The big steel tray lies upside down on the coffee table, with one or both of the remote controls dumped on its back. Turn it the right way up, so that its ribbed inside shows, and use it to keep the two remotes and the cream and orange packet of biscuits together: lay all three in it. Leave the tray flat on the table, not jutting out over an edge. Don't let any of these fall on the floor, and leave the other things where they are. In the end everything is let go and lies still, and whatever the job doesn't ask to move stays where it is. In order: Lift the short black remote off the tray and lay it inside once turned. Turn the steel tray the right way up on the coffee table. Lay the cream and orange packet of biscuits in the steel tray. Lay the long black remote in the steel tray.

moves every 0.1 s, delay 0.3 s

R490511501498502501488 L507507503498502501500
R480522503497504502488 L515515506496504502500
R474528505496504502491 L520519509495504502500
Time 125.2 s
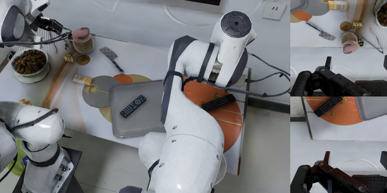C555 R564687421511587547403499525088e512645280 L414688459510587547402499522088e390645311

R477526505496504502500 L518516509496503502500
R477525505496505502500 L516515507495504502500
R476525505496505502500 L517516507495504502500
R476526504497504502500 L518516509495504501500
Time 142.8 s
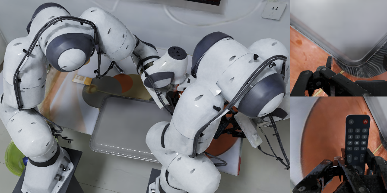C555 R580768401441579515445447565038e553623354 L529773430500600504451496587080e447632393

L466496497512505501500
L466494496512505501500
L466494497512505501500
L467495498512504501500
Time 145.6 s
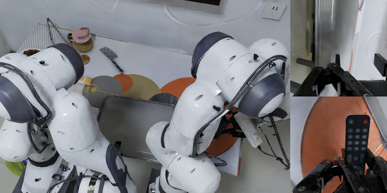C555 R580768401441579515445447565038e553623354 L478765376520534592497407535061e447630353

L505519494508504500500
L508511498506503499500
L505513500505502500500
L504514500505502500500
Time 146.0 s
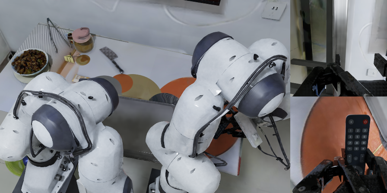C555 R580768401441579515445447565038e553623354 L479773371525520595501402521061e465646344

L505509499504502500500
L504506499503502500500
L503506499
L503506500502501499500
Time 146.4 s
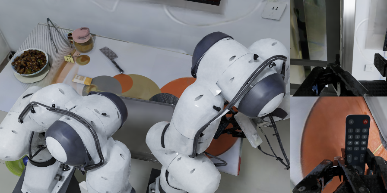C555 R580768401441579515445447565038e553623354 L481778371527514595502401514061e470654339

L504507499503502499500
L503507499503502500500
L502503499
L502499500
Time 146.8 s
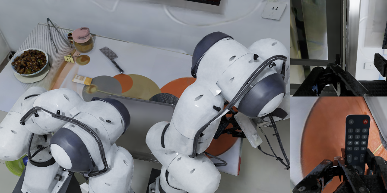C555 R580768401441579515445447565038e553623354 L481781371529510595502401510061e472659337

L502498501
hold
hold
hold
